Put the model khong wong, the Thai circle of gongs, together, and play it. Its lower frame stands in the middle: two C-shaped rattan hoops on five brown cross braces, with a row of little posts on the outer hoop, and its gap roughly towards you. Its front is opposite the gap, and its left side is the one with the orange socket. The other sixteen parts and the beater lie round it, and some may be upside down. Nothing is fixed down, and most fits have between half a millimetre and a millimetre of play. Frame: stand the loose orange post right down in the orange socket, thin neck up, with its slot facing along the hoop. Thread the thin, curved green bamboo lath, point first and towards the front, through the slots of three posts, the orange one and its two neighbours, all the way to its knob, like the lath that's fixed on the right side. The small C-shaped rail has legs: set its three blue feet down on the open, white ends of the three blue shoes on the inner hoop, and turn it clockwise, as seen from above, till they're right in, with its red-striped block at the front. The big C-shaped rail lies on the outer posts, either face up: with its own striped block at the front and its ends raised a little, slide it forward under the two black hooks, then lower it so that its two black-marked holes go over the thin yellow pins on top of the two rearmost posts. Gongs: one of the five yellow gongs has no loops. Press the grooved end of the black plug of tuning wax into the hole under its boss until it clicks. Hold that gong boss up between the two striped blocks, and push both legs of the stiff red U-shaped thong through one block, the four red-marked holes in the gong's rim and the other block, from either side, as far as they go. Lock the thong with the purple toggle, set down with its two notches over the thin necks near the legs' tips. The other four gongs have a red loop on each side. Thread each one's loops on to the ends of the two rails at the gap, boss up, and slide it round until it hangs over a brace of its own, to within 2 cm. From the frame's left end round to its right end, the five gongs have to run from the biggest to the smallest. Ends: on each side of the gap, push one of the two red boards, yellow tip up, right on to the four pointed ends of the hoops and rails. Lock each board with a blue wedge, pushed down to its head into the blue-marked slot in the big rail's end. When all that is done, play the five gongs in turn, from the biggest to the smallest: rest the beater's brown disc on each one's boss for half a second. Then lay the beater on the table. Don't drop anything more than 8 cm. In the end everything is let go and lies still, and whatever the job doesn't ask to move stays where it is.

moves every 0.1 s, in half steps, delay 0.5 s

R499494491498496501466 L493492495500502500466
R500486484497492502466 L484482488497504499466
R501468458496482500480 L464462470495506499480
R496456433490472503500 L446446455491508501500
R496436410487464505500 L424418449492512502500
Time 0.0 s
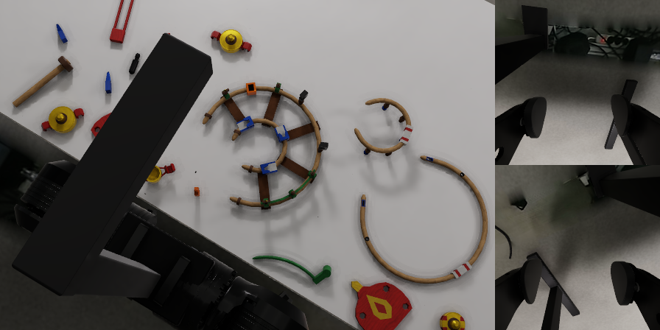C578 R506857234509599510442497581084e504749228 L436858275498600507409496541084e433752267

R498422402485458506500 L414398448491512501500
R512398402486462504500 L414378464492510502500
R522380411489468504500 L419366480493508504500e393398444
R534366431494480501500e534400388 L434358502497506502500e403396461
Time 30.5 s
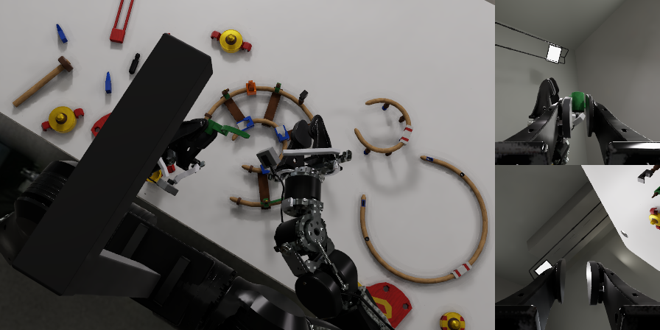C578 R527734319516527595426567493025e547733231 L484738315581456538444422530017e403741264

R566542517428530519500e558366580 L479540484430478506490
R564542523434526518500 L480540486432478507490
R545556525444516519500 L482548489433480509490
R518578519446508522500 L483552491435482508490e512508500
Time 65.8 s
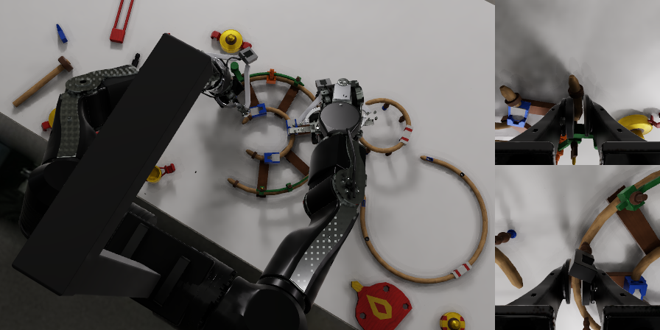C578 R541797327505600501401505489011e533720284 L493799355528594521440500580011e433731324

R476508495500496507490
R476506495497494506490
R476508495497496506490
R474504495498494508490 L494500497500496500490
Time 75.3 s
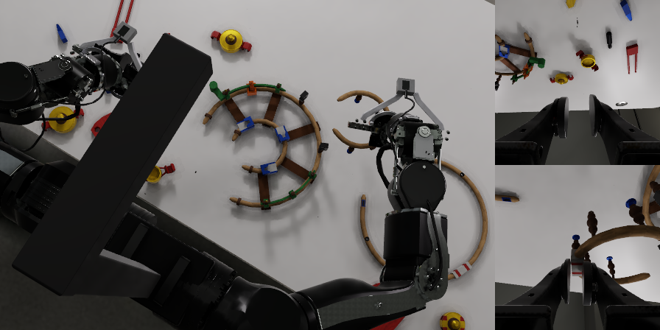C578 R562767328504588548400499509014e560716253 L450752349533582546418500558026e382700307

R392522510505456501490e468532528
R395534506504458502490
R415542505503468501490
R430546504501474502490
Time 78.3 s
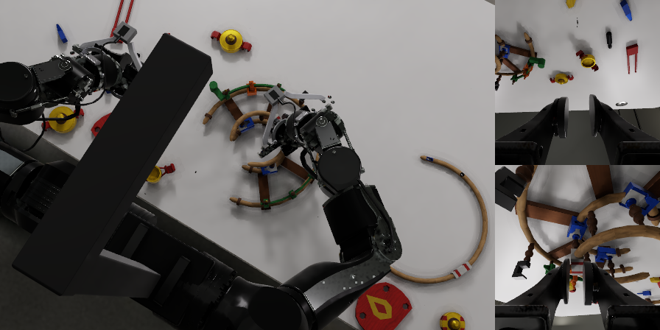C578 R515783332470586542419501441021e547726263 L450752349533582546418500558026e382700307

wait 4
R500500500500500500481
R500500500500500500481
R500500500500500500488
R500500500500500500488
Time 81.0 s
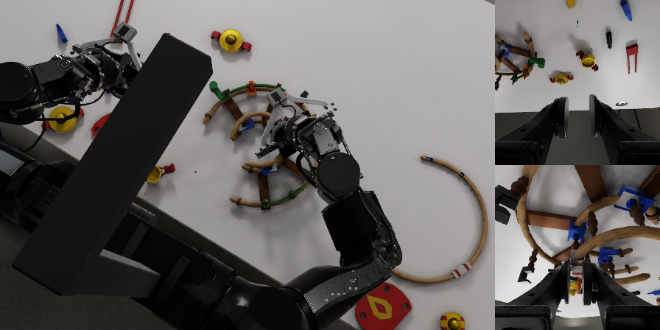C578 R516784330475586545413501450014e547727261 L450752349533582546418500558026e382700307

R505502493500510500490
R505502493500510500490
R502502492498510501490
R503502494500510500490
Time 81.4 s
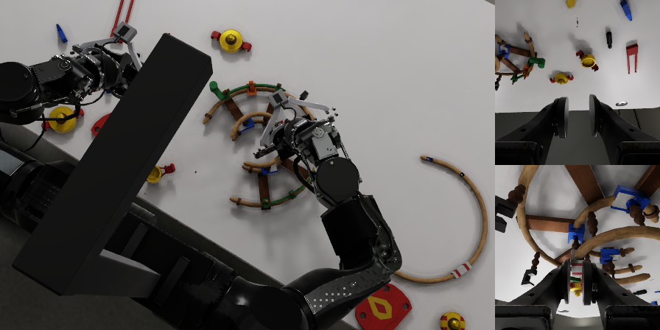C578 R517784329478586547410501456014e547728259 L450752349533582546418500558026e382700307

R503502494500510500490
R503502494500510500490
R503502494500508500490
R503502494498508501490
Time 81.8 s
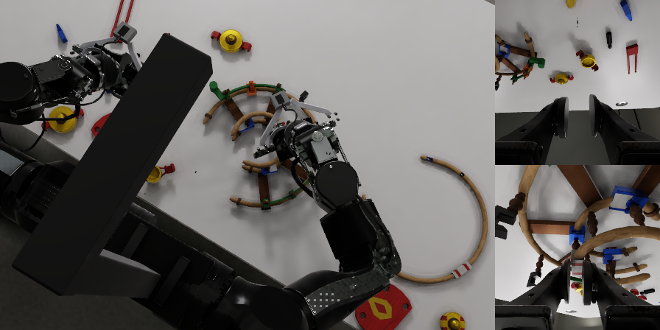C578 R517784329482586548407501463014e547729258 L450752349533582546418500558026e382700307

R504502495498506501514
R504502495500504500506
R502502496
hold
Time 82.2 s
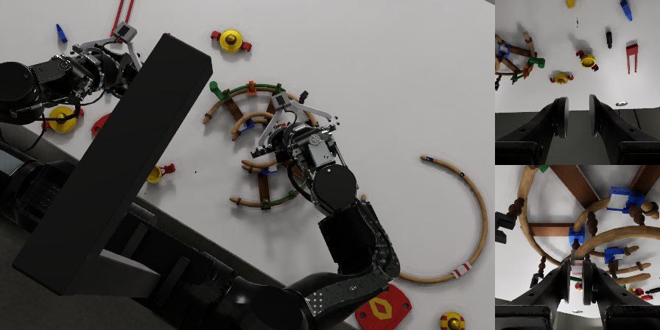C578 R518784328484586549406502467014e547730257 L450752349533582546418500558026e382700307

hold
hold
hold
hold
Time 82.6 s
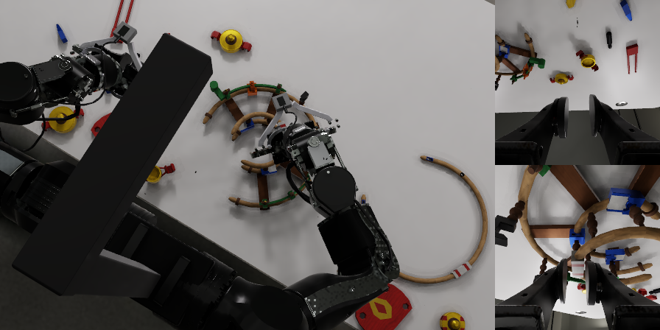C578 R518784327485586549405501469019e547730256 L450752349533582546418500558026e382700307

hold
hold
hold
R501500502500500500507
R501500502500500500507
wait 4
R499486498
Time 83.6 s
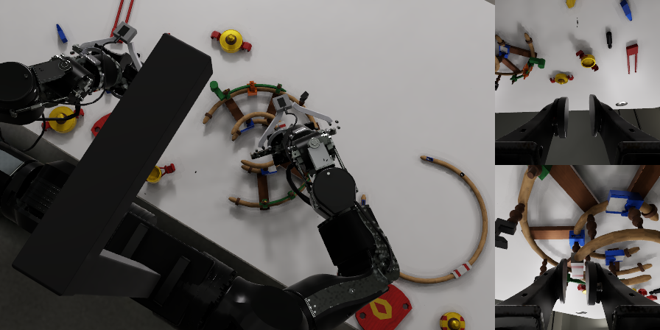C578 R518784327485586549405501470025e547730256 L450752349533582546418500558026e382700307

R500472496
R505452488
R510438485
R540456470500514500509
R568484453498526501509
R594502431493534500500
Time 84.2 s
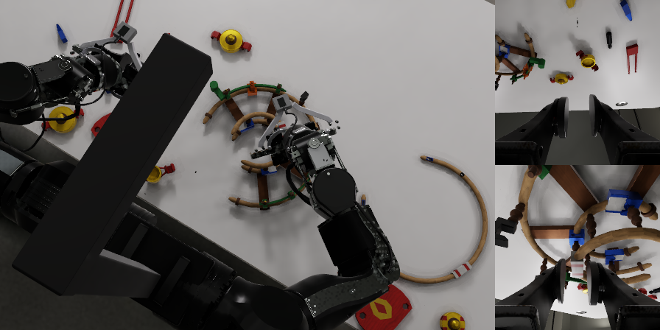C578 R517782326485586549405501470025e548730255 L450752349533582546418500558026e382700307

R600510418489538502500
R606510415491542501500
R607510417491542501500
R605514413489540502500
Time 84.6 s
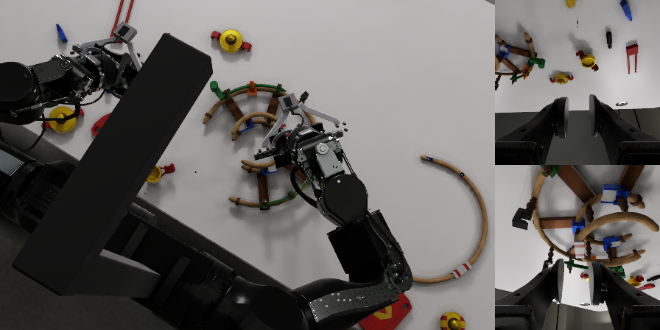C578 R524773322489585551402501478034e553727249 L450752349533582546418500558026e382700307

R606514415489542502500
R607514414491542501500e504476428
R607514414491542501500e499476436
R602518413489542502500
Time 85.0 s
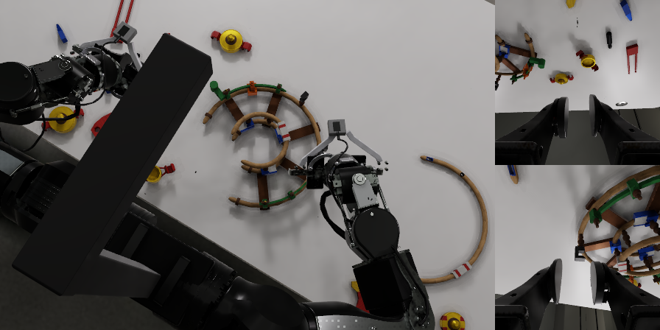C578 R544774308502588548400499506034e558722234 L450752349533582546418500558026e382700307

R599520412489542502500
R603520414489542502500
R603520414489542502500
R602522417492542502500
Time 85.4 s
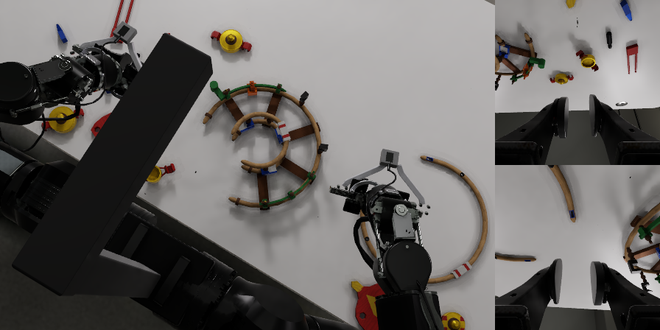C578 R564775293513589543406498533034e560717221 L450752349533582546418500558026e382700307

R600526418492540502500
R588530428492536502500
R575530442494532501500
R556534461497524502500e492530521
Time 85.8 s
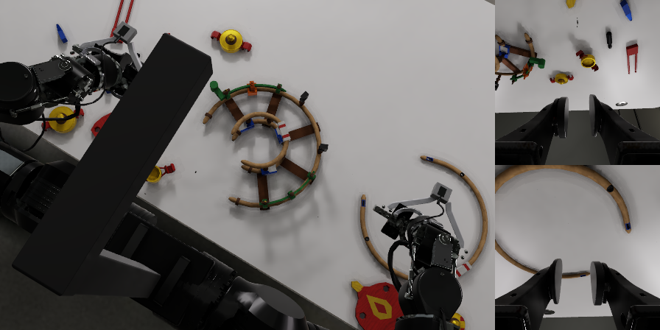C578 R584778278523592532419499558034e560713214 L450752349533582546418500558026e382700307

R538538478499518503500e489536529
R516534491502512503500
R506526499501506502500
R502514503
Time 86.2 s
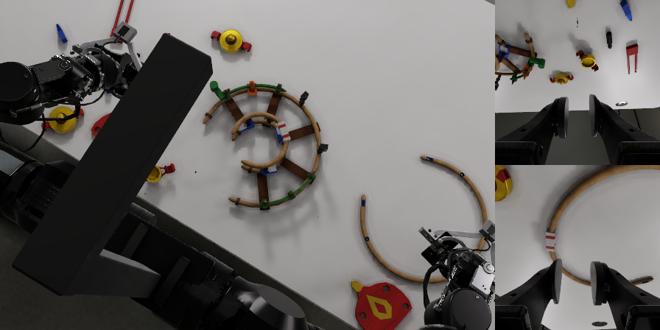C578 R602784262529594520436504577034e560713214 L450752349533582546418500558026e382700307

R499506505
R497502506
R499502505
R499502505
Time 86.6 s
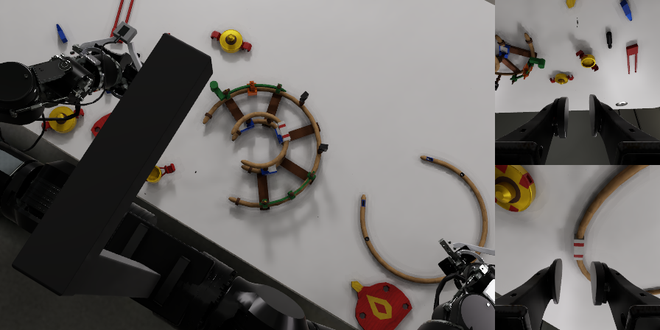C578 R607790258530594517443503582034e559717217 L450752349533582546418500558026e382700307

R499502505
R498500504
hold
hold
hold
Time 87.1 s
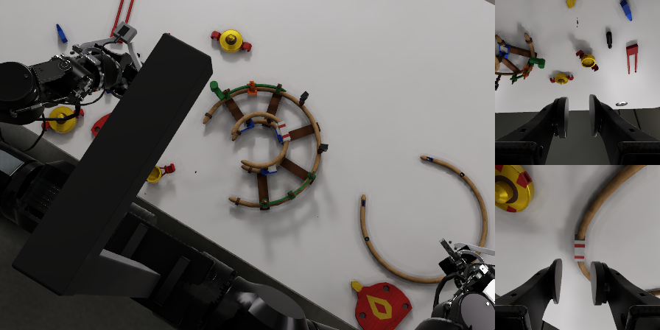C578 R608790259530594517443503582034e559718218 L450752349533582546418500558026e382700307

R502510499
R503518498
R502522499
R498522501
R499522503
R498522501
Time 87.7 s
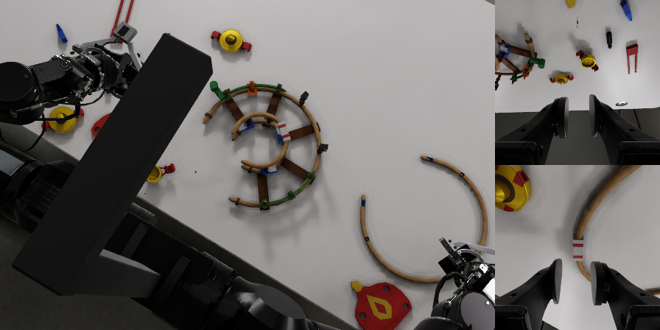C578 R608790259530594518443503582034e559718219 L450752349533582546418500558026e382700307

R497518502
R498516501
R499508503
hold
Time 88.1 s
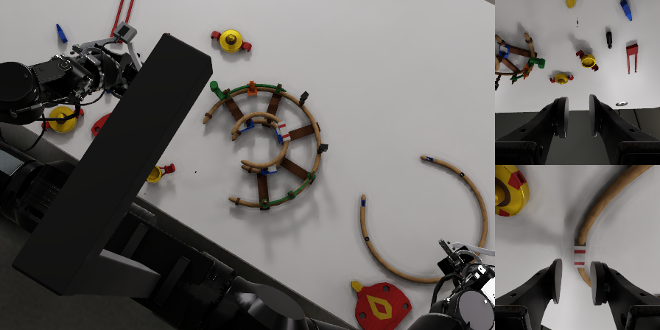C578 R608795259530594518443503582034e558720221 L450752349533582546418500558026e382700307

R501500502500500500466
R500500500500500500466
R500502500500500500481
R498502501500500500488
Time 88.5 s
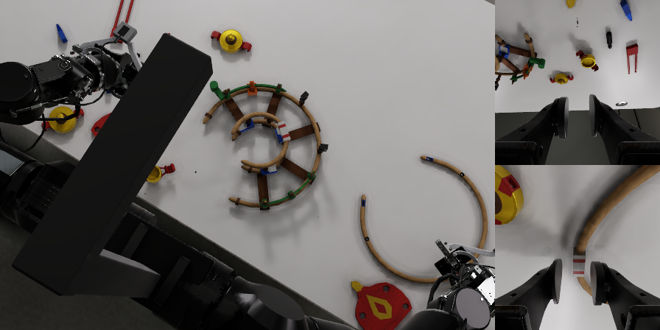C578 R608798259530594518443503582034e558721223 L450752349533582546418500558026e382700307

R499502498498500501488
R498502501500500500488
hold
hold
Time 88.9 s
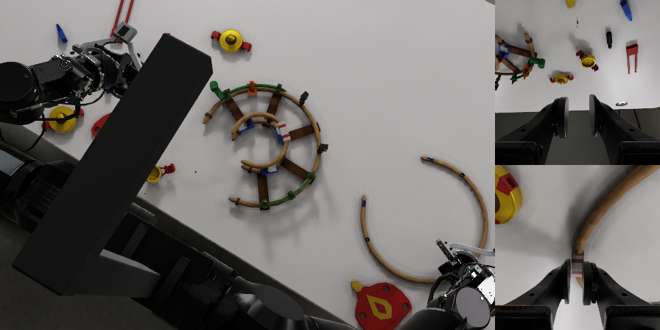C578 R608797259530594518443502582013e558721223 L450752349533582546418500558026e382700307

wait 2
R499488498
R501476497
R497450499
R503426494500498500490
R482418520500484500490
R458420539500474500490
R432436565504464502490
R421452574502458503490
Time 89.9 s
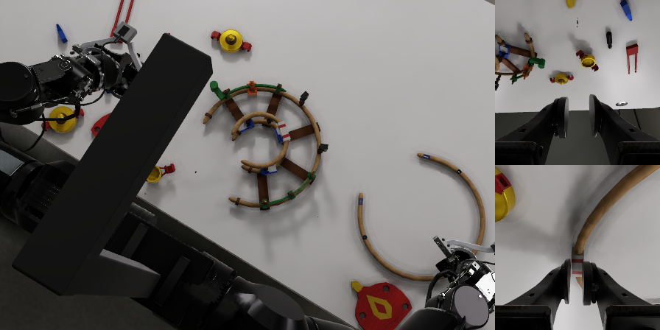C578 R606794261529594517443502582013e558719221 L450752349533582546418500558026e382700307

R420464577502458503490
R418468582504458502490
R414474587505456504490
R412478591503456505490
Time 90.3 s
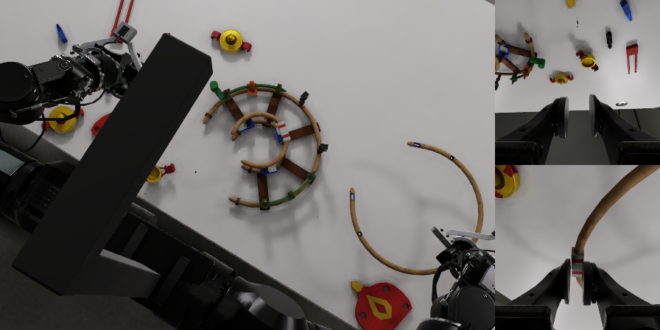C578 R598780269525594523432501573013e560715216 L450752349533582546418500558026e382700307

R415480592505458504490e494530561
R413482593506456503490e491528568
R410488592506456506490
R411492589503456505490
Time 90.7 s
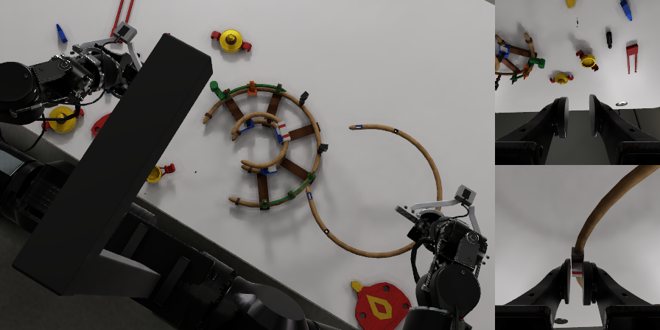C578 R582776283515595528414498551013e560716220 L450752349533582546418500558026e382700307

R412492591503458505490
R414496590503458505490
R415500589505458504490
R414504587505460504490
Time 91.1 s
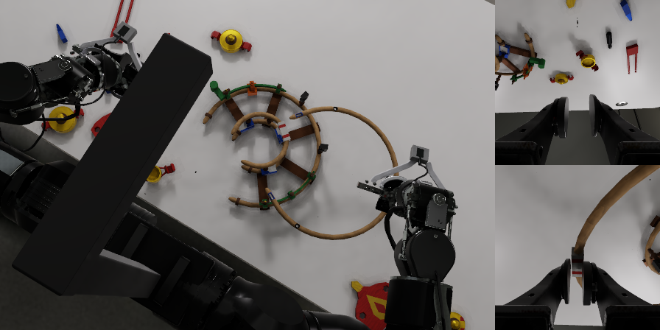C578 R565774299503595532403495523013e559721232 L450752349533582546418500558026e382700307

R423510578502464503490e473492585
R430512571502468503490e474488578
R451514552501476502490
R461516541503482501490
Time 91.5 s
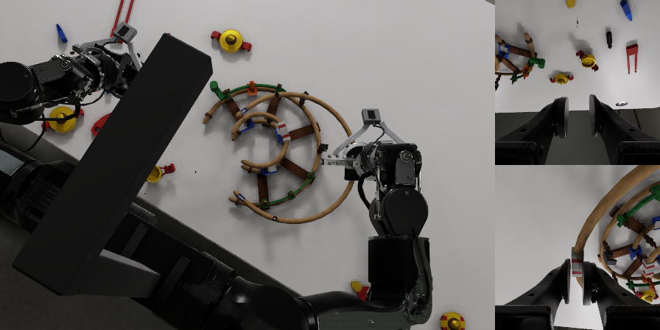C578 R548775315490594532401491494013e555724248 L450752349533582546418500558026e382700307

R479518524500488500490
R489516513500494500490
R500508507
hold
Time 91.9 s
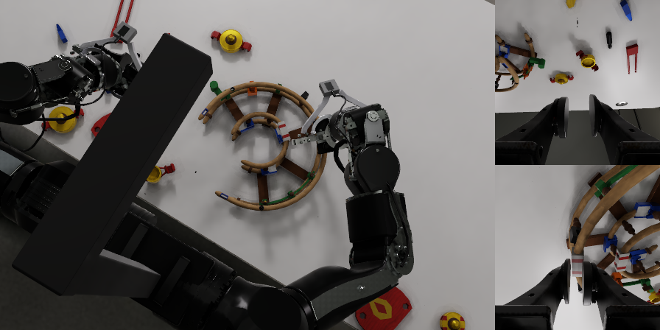C578 R534778328481593530405489472013e550724262 L450752349533582546418500558026e382700307

hold
R503498498
R503498498
R504498500
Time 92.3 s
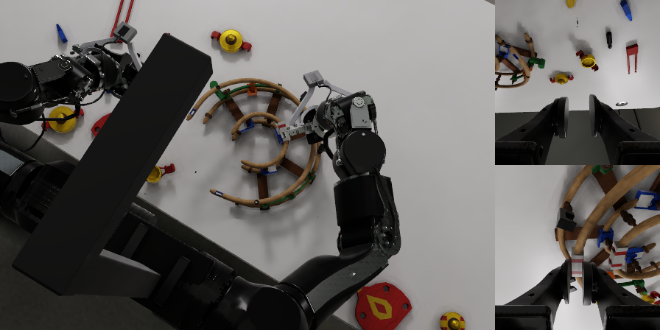C578 R530781332479593529406489467013e546724267 L450752349533582546418500558026e382700307

R503500498
hold
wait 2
R505506501
R508512502
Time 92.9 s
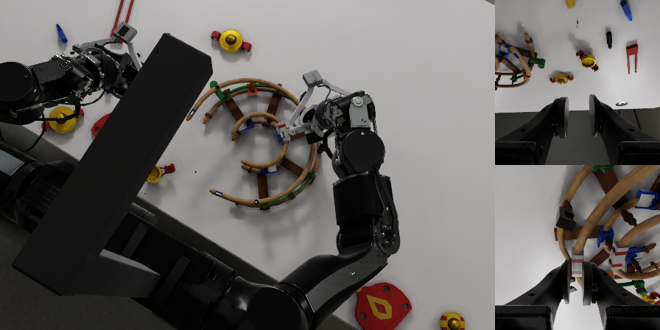C578 R530781332479593529406489467013e546724268 L450752349533582546418500558026e382700307

R515510505
R518506508
R518502511
R516500512
R513502506502500496490
R507506500501500495490
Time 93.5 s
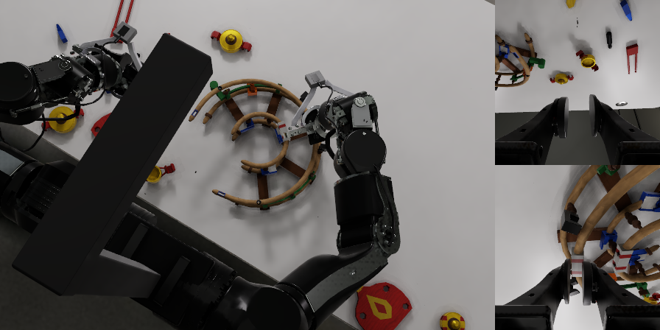C578 R533783331479593529406489467013e546724268 L450752349533582546418500558026e382700307

R503506498
R503504498
hold
hold
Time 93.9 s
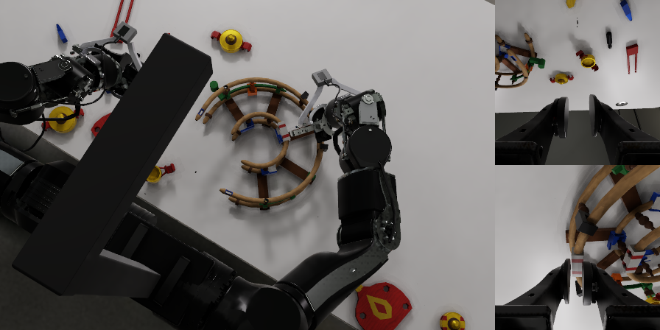C578 R535783333478593530406489466013e546723269 L450752349533582546418500558026e382700307

R502504499
R502504499
hold
hold
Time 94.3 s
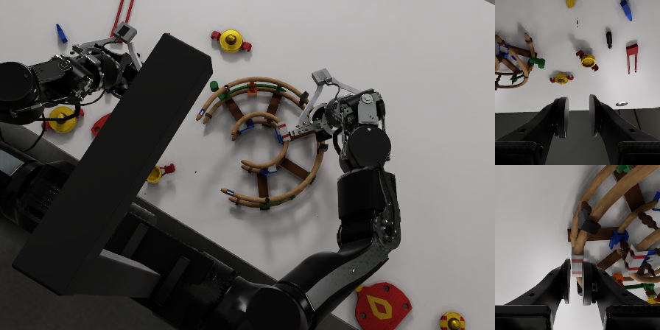C578 R535783333479593530407490466013e546723269 L450752349533582546418500558026e382700307

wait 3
R499500498
R501500497501500495490
R501498497503502494490
R502500496501502495490
R501500497501502495490
R501500497501500495490
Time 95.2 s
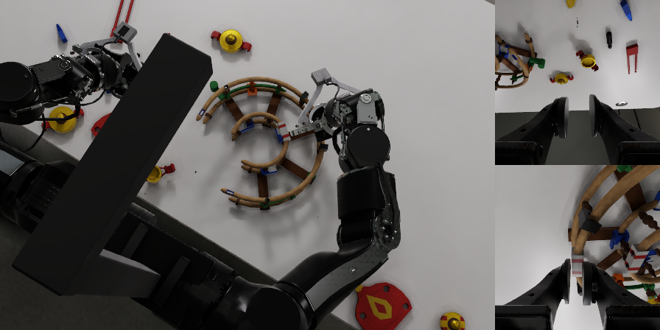C578 R535783334480593530407491465013e546723269 L450752349533582546418500558026e382700307

R500500496501500495490
R501500497501500495490
R502500496503502494490
R501500497503500494490
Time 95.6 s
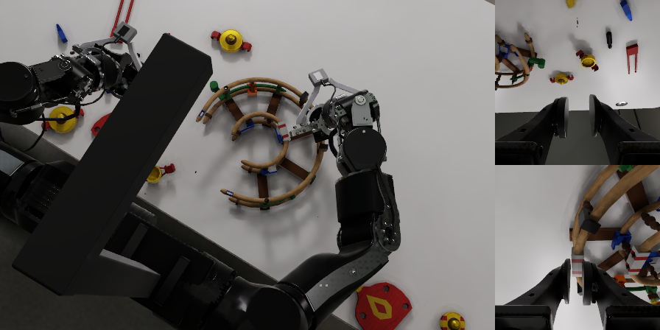C578 R535783334484594532406496466013e546724268 L450752349533582546418500558026e382700307

R502502496501500495490
R501502497500500496514
R502502496501500497510
R499502498500500500506
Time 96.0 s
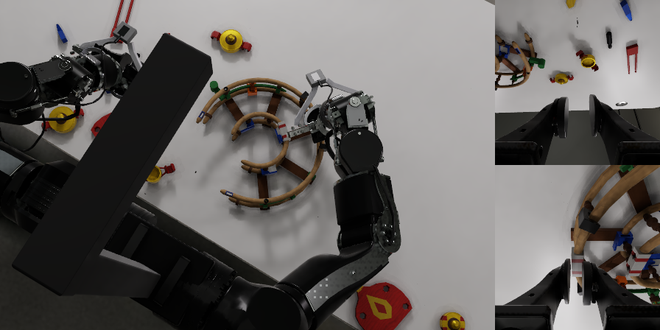C578 R535783334488594533406500466013e546724268 L450752349533582546418500558026e382700307

R495502496
R495500499
R495500499
R496500498
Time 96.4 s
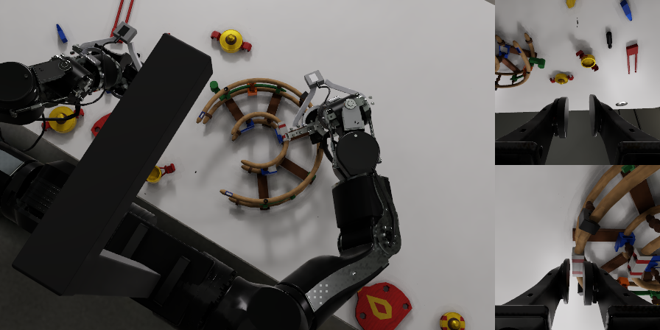C578 R536783334492594534406504467023e546724267 L450752349533582546418500558026e382700307

hold
hold
hold
hold
hold
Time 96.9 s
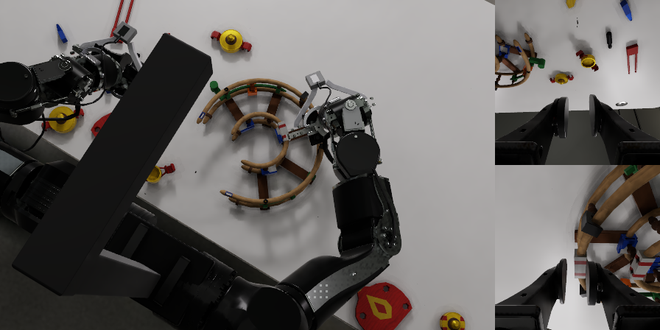C578 R536783333491594534406503467022e547724267 L450752349533582546418500558026e382700307

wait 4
R500486500
R502472499
R507450496
R511436491
R532452467500512500515
R551480440496522500515
R573498411491530501508
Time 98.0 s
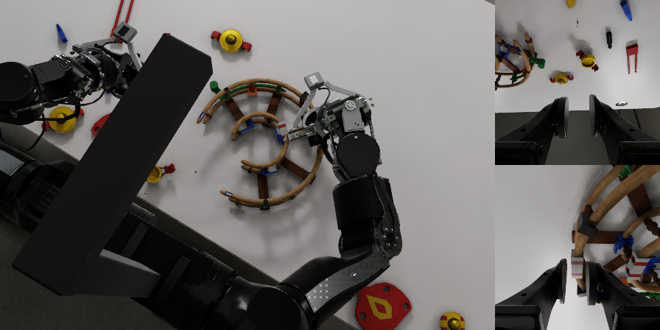C578 R535782332490594533406502466022e548724266 L450752349533582546418500558026e382700307

R578508392488534503500
R582508387487534501500
R581508388487534501500e538468406
R579508389487534501500e533462409
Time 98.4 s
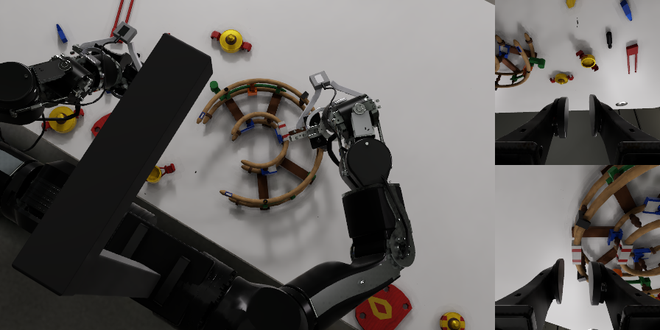C578 R539773326492594533404501473036e553722259 L450752349533582546418500558026e382700307

R583506389487534498500
R581508388487536501500
R581508388487536501500
R582510387487536501500
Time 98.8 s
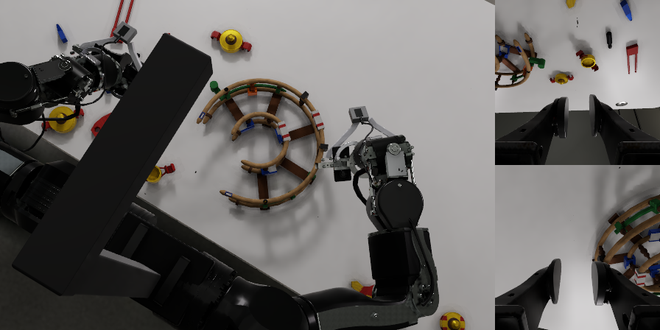C578 R553774306496596527400497496037e560719242 L450752349533582546418500558026e382700307

R581510385487536501500
R581512385487536501500
R580512386485536502500
R578516387485536502500
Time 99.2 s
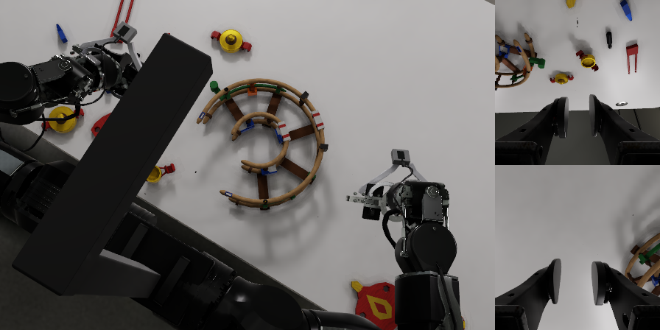C578 R567775285499598519402496518037e563712227 L450752349533582546418500558026e382700307

R577516390487534501500
R568520402488532500500e490510483
R559522415490530499500e488524495
R541530435492522502500
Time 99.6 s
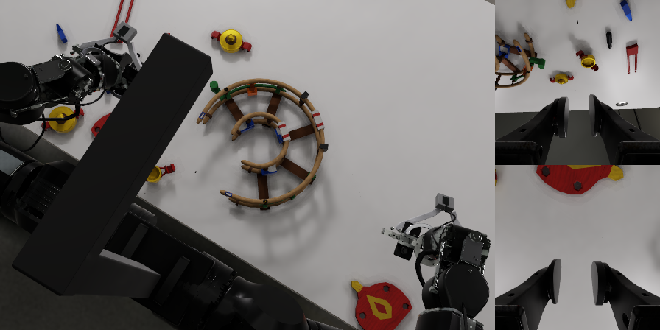C578 R582777264500599510409496541037e564706216 L450752349533582546418500558026e382700307

R525538451493516504500
R515530475497510502500
R509522492
R505512504
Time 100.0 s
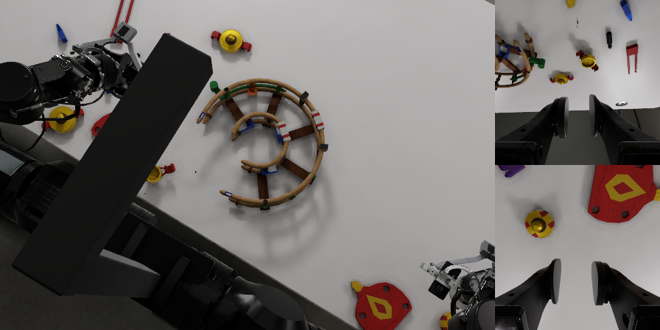C578 R597779245503600504420500560037e563705212 L450752349533582546418500558026e382700307

R501506506
R501502506
R500502504
R501502506
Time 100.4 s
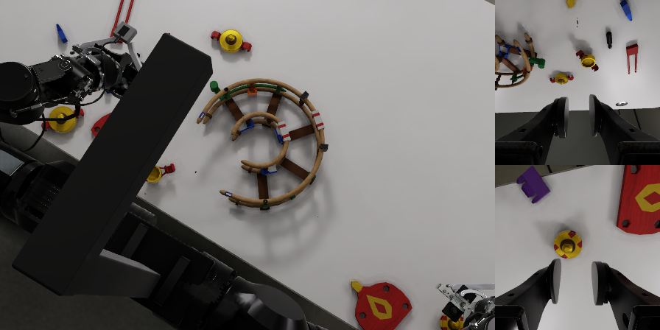C578 R600784237501600499425501566037e562708214 L450752349533582546418500558026e382700307

R500502504e496512505
R500502504
R499502505
R497504495
R497502495
hold
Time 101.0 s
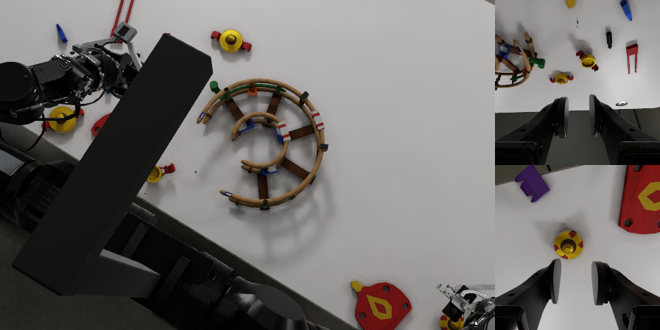C578 R600785237501600499425502566037e562709214 L450752349533582546418500558026e382700307

hold
hold
hold
hold
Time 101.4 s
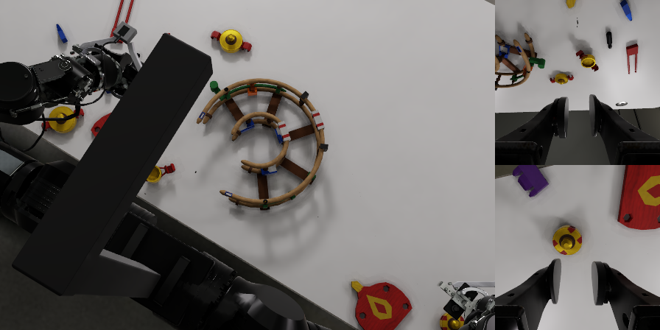C578 R600785238501600500425501566037e562710215 L450752349533582546418500558026e382700307

hold
R502506492
R503512482
R505522476
